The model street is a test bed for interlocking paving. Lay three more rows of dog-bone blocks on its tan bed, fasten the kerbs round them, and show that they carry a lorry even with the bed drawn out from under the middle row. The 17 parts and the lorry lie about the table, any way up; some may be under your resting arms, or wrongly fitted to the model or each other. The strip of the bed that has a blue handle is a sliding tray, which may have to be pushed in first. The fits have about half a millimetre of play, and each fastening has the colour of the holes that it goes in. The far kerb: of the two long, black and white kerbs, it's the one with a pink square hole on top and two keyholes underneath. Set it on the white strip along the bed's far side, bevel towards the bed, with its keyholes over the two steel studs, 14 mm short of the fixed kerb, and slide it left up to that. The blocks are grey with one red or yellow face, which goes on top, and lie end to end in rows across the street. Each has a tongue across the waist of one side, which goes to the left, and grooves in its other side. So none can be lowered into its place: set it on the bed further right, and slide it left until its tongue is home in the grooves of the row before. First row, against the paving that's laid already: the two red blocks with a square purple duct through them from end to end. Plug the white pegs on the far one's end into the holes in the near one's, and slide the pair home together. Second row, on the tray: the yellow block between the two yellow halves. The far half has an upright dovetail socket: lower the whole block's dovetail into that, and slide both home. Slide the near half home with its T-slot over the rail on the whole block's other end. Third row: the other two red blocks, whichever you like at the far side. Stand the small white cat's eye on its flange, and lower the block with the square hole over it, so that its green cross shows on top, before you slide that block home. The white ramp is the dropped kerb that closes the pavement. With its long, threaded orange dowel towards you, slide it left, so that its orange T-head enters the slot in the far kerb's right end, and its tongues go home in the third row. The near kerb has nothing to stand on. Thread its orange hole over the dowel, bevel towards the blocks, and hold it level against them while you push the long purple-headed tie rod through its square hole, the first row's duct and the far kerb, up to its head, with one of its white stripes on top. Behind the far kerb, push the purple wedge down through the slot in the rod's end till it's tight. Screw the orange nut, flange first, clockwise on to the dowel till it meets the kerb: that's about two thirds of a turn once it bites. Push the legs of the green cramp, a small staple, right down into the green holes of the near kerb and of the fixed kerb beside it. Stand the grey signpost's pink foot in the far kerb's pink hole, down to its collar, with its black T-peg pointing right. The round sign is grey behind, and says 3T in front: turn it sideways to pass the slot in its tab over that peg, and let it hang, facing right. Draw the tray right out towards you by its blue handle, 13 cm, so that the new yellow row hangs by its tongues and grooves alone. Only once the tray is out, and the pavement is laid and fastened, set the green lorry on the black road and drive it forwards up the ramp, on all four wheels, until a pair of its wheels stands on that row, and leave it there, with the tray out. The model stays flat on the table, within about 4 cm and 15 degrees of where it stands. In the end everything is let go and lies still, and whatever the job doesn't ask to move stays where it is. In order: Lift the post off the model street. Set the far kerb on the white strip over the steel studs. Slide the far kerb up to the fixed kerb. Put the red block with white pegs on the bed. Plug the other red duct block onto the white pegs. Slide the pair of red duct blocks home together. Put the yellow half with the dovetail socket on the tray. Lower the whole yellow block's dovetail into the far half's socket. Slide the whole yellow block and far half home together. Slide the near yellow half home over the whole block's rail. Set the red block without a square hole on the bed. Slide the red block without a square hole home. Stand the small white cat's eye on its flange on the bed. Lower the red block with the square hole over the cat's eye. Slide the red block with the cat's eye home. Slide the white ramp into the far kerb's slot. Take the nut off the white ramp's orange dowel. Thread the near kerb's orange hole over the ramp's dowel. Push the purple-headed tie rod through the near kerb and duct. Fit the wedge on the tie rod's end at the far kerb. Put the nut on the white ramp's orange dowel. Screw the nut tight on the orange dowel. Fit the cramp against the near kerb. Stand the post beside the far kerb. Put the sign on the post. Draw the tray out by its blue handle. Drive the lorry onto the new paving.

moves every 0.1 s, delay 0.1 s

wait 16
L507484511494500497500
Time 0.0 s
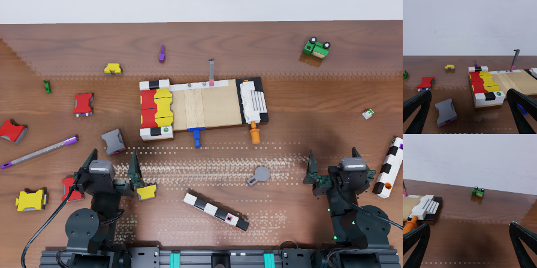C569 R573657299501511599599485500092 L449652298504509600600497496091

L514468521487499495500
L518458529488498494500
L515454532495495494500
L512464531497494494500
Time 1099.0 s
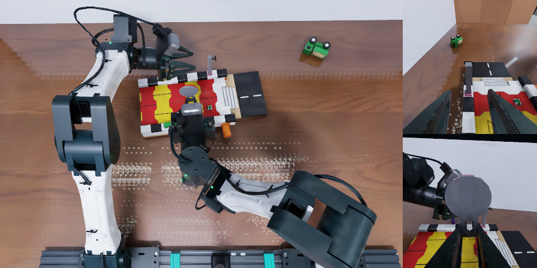C569 R492649329494498600599492506017 L493663364596526511512495401045

L494486496477492499500
L493484497476491499500
L492485496475491499500
L491490495473491500500
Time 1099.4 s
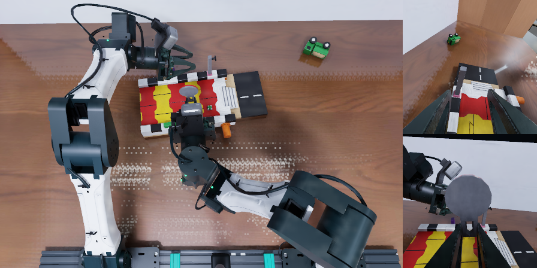C569 R492650329494499600599491506017 L493658362596526510517472405045

R499498501 L490493496473490500500
R499498501 L489493499476490500500
R499498501 L488491499478490500500
R499498501 L488493499481491501500
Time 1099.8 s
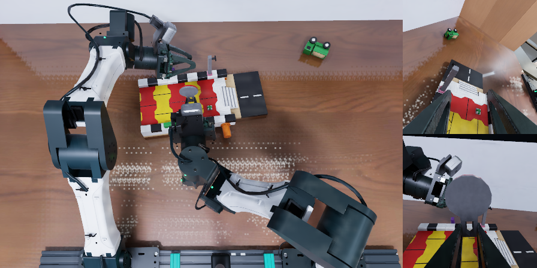C569 R492650329494499600599491506017 L492655359596528509523449417045

R499498501 L487496499482492501500
R499498501 L487497500482492501500
R500498501 L487496501483492501500
R500498501 L488494503489493501500
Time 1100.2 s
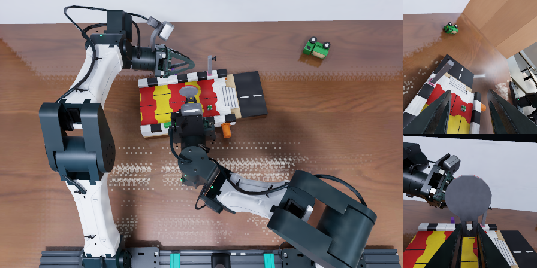C569 R492650329494499600599491506017 L491654357595529508527432431045

R500498500 L489494505495495501500
L490494505499496502500
R500498501 L490497506500497502500
R500498501 L490497506500497502500
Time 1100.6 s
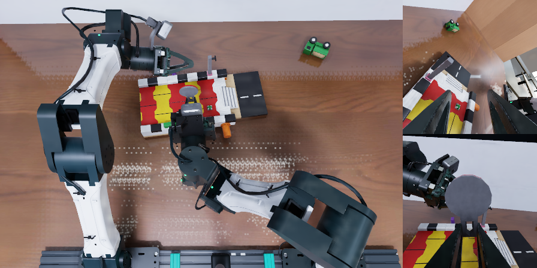C569 R492650329494499600599491506017 L491653357595530509528427438045

L491497506502497502500
R500498501 L491496507502497502500
L490496507502497501500
L491497507502497501500
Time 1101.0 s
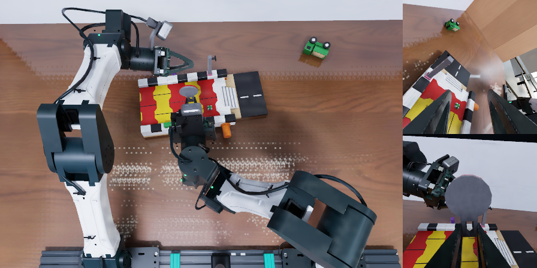C569 R492650329494499600599491506017 L491653357595530508529427439045

L491497506502497502500
L491497506502497502500
L490498505502497502500
L491499505502498501500
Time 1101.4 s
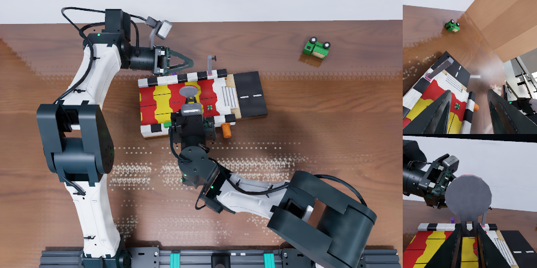C569 R492650329494499600599491506017 L491653357595530509529427438045

L491499505501498501500
L491499505501498501500
L489496503494495501500
L488493500487493501500
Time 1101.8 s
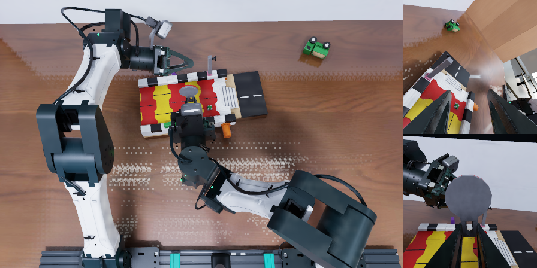C569 R492650329494499600599491506017 L491653357595530509529426439045

L486489498480491500500
L486487497478489500500
L486486498478489500500
L486487496476489500500
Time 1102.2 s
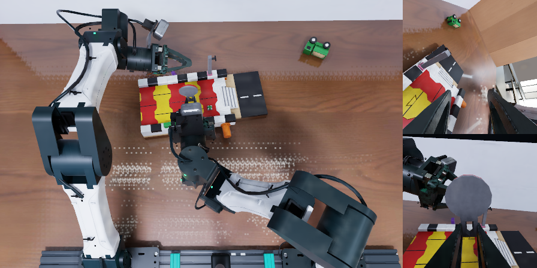C569 R492649330494499600599491506017 L490650354595531509532416457045

L486490496474489500500
L486492497475488501500
L486490497476488501500
L487487496476488501500
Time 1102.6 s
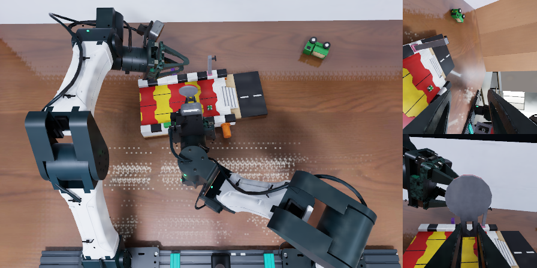C569 R492649330494499600599491506017 L488647351594533508534407484045

L487489494474488500500
L487493494474488500500
L486494494473488501500
L486494493473488501500
